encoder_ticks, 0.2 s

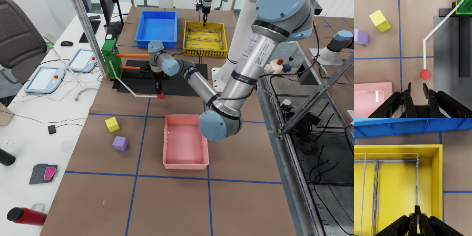R joints 23 -136 107 -18 106 76, 167 -690 82, 0 2 -100, -4 -100 -2, 4. L joints -50 -116 -104 -85 -123 -50, 510 306 171, 0 0 -100, -3 -100 0, 40. Camera 386 1100 1007, 1 -58 -82, -100 -4 2
2308,503,3268,1839,3254,2915,4,1483,731,862,1086,654,1480,40

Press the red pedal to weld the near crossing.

2288,518,3248,1848,3241,2930,0,1483,731,862,1086,654,1480,40
